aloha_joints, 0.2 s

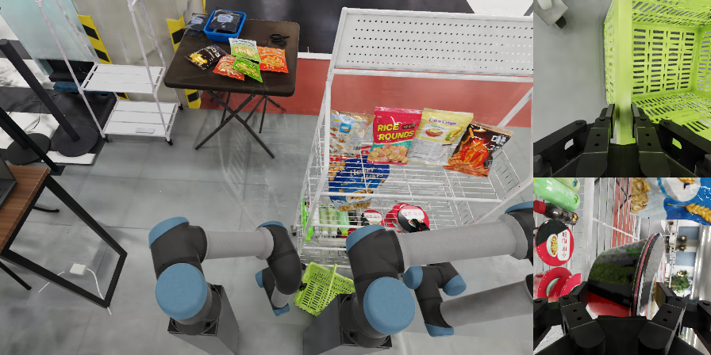R joints -264 -16 128 -194 -22 171, 400 -555 707, 92 15 -37, 36 7 93, 70. L joints -244 40 53 -198 -106 -43, 256 -135 189, -15 -35 -93, -36 -85 38, 17. Camera -165 48 1849, 56 2 -83, 6 -100 2
[-4.264, 0.706, 0.925, -3.462, -1.854, -0.759, 0.20, -4.601, -0.281, 2.237, -3.392, -0.383, 2.991, 0.83]

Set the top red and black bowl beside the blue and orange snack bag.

[-4.264, 0.706, 0.925, -3.462, -1.854, -0.759, 0.00, -4.592, -0.270, 2.230, -3.408, -0.384, 3.009, 0.36]
